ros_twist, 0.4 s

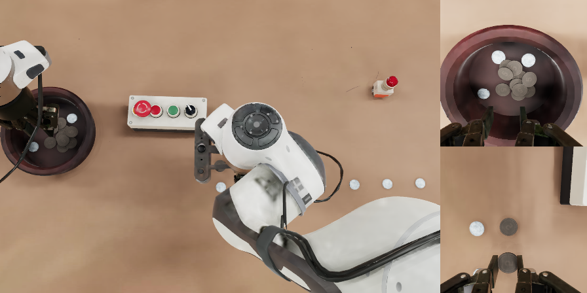R 387 -170 48, 0 1 -100, 100 3 0, 28. L 441 258 106, -23 0 -97, 4 -100 -1, 38. Camera 267 -113 892, 18 -2 -98, 2 -100 2

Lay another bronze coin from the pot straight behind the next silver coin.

right_twist: {linear: {x: 0.000, y: 0.000, z: 0.000}, angular: {x: 0.00, y: 0.00, z: 0.00}}
right_gripper: {position: 0.000}
left_twist: {linear: {x: -0.002, y: 0.001, z: 0.001}, angular: {x: 0.00, y: 0.00, z: 0.00}}
left_gripper: {position: 0.038}
